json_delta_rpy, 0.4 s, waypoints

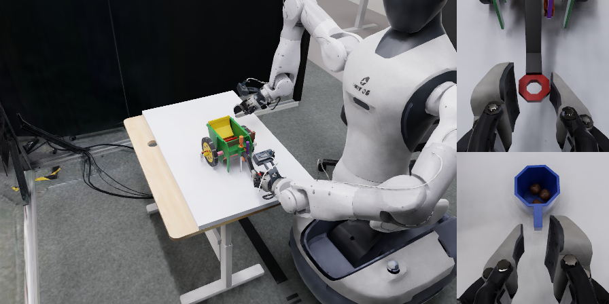R 271 -549 67, 82 -18 -55, -23 -97 -1, 19. L 383 -140 80, 8 -93 -36, -100 -8 0, 27. Camera 880 695 971, -32 -71 -63, -91 41 0

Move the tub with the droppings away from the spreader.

{"right": {"position": {"x": -1.1, "y": -2.7, "z": -2.7}, "rotation": {"roll": -1.0, "pitch": 0.2, "yaw": 0.2}}, "left": {"position": {"x": -0.1, "y": 0.0, "z": 0.0}, "grip": 0.00}}
